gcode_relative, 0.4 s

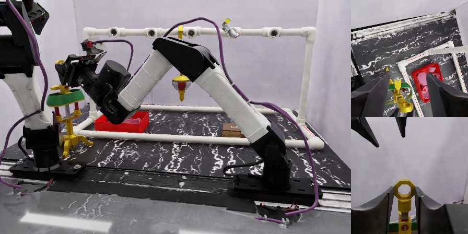R 147 309 286, 36 74 57, 90 -44 1, 34. L 157 422 375, 50 62 -60, 87 -31 39, 60. Camera -589 -155 383, 94 15 -31, 16 -99 0

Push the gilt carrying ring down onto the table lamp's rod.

T1 G91 G1 X0.4 Y-0.4 Z-8.6 A-0.2 B0.1 C0.1 S20.0
T2 G91 G1 X0.0 Y0.0 Z0.0 A0.0 B0.0 C0.0 S60.1
